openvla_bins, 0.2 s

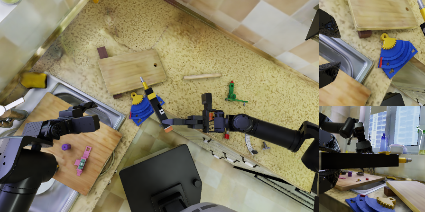R 18 66 676, -99 -3 -17, -17 10 98, 32. L -263 30 681, 23 -15 96, 11 99 13, 49. Camera 799, 14 -19 -97

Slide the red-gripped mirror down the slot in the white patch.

127 132 130 132 133 121 0 118 129 128 119 119 132 139
